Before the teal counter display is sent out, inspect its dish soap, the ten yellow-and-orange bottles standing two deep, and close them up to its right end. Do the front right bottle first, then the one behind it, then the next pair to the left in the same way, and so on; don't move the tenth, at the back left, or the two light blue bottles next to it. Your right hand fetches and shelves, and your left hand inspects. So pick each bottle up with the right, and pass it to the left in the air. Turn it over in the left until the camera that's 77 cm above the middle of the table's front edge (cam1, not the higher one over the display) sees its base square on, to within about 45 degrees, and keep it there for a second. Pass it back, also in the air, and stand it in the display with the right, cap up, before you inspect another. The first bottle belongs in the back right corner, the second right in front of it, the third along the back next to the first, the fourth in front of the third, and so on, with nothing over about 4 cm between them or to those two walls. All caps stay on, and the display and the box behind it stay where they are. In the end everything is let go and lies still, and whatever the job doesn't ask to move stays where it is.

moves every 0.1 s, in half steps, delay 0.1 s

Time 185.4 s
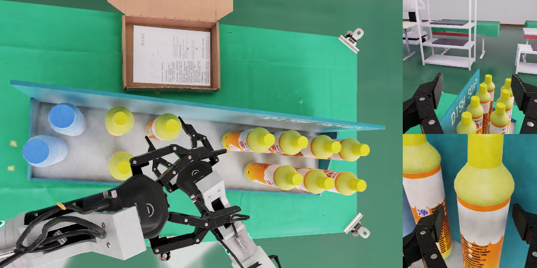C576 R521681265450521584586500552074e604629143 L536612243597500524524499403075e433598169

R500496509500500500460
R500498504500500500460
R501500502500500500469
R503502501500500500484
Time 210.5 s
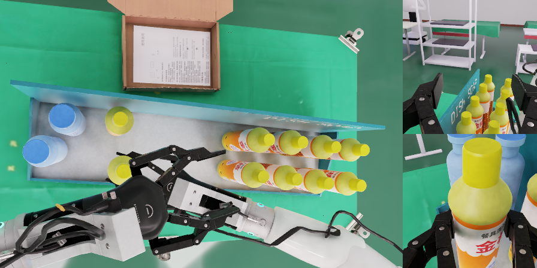C576 R497671243412534533536502593047e627611178 L536612242597500524524499403075e433598169

R591418522505492502490
R607426523503494501490
R601418515504494503490
R591408508505494502490
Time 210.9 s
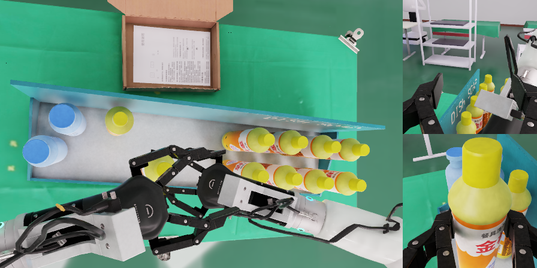C576 R513656244410533529531501595047e642598180 L536612242597500524524499403075e433598169

R587406508504494500490
R580400507503494501490
R577396511503494501490
R566388512504494500490
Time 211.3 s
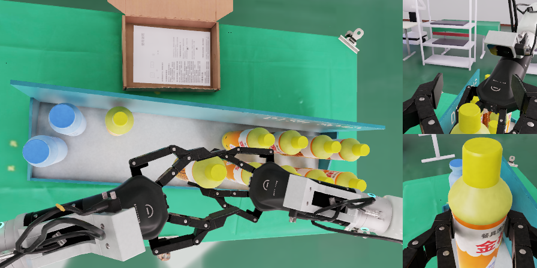C576 R530640244409533524526502597047e653584178 L536612242597500524524499403075e433598169

R561384514504496498490
R550390515
R541394515506498499490e520452490
R530410512506498499490
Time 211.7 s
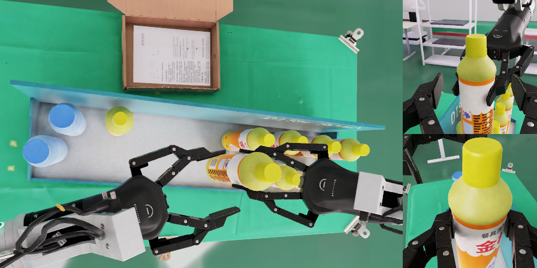C576 R541621245408534521523503597047e659571177 L536612242597500524524499403075e433598169

R526422512506498499490
R515452508
R504474509
R500488504
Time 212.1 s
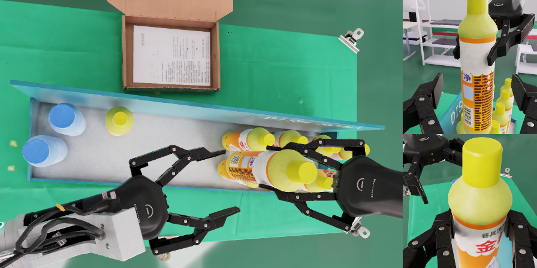C576 R545610246408535521522500598047e660566176 L536612242597500524524499403075e433598169

R499488503
R499486503
R497486504
R497488504
R499492503
R499496503
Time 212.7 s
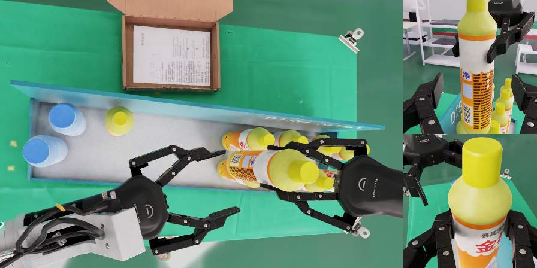C576 R545609246408534521522500598047e660566176 L536612242597500524524499403075e433598169

R501498502
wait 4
L521522505
L541542511
L538534505
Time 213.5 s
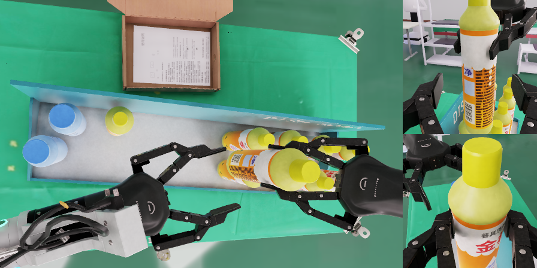C576 R545609246408534521522500598047e660566176 L538615244597500525525500403075e434599170

L547520505
L561520514
L550516506
L545506505
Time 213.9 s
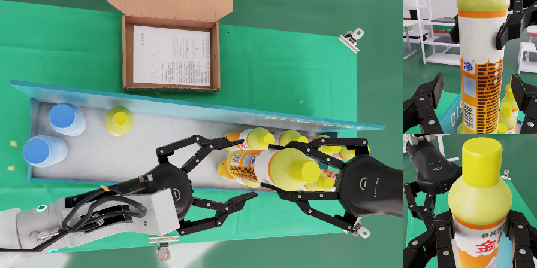C576 R545609246408534521522500598047e660566176 L547620246597500525525500403075e439603173

L549504509
L539502503
L520500499
L507500501500500500460
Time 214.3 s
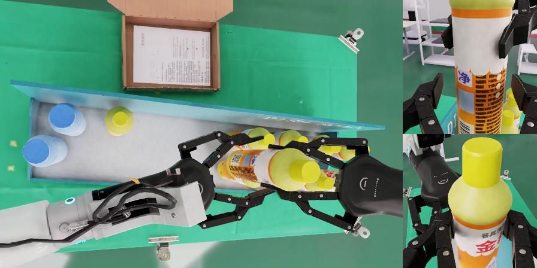C576 R545609246408534521522500598047e660566176 L554621247597500525525500403075e443605174

L505500497500500500460
L504502498498500501468
R498500496 L500502500498500501485
R498500496 L500502500500500500486
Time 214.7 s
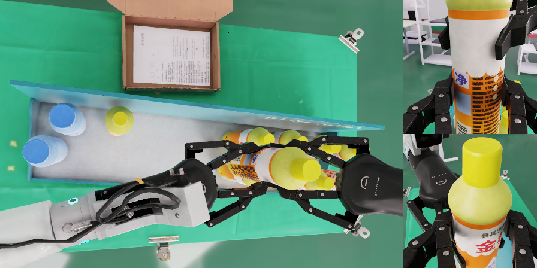C576 R545609247408534521523500597047e660566176 L555620247597500524524499403047e443605174

R498500496 L500502500500500500486
L501502502500500500487
R499500498500500500526
R501500497500500500526
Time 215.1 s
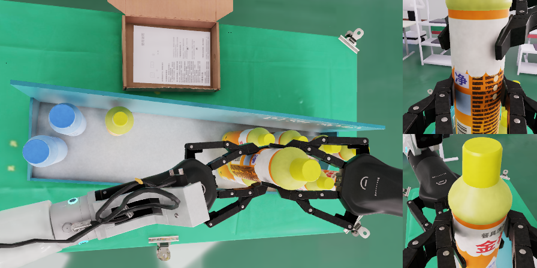C576 R545609247408534521523500597050e660566176 L555621247597500524524499403046e443605174

R507500496500500500519
R518510500499502498506 L502486499
R545510496 L503486496
R568510489 L502490499
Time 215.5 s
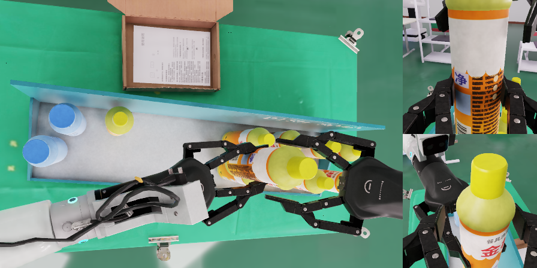C576 R547607245408533521522500598071e661565175 L554622247597501525525499403046e443605174

R552510497 L500494500
R551508499497502495500
R564504495497500490500
R576502500498502487500
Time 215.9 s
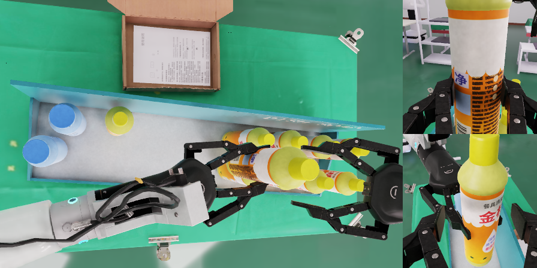C576 R557607243408535520522501598072e663564172 L554621247597500524524499403046e443605174

R547502501500502491500
R538502504497502481500 L500498500470500493490
R541502502494500470500 L500500500446500486490
R534490510499498476500 L498502501462500492490
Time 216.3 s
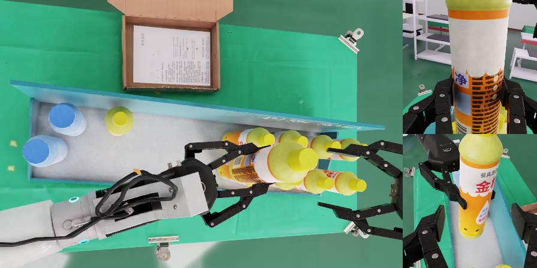C576 R567608242413545519523502597072e663559172 L555621247597500524524483404045e443605175

R522490509500500473500 L497502504440500487490
R521502503493502463500 L497502504406500477490
R514492502497498462500 L496500504398498475490
R506494504498498461500 L496502504396498476490
